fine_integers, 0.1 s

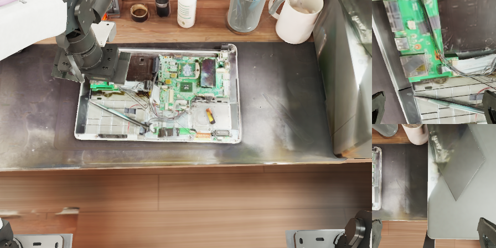R 271 -345 308, 44 3 -90, 1 -100 -3, 90. L 344 164 63, 3 -4 -100, -15 -99 3, 90. Camera -23 4 731, 37 -3 -93, -2 -100 2
27141,-34496,30798,-30317,-63,-7015,8960,34386,16371,6275,30957,-2352,530,8960

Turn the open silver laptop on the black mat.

27141,-34495,30799,-30317,-63,-7015,8960,36429,16215,5774,31295,51,159,8960
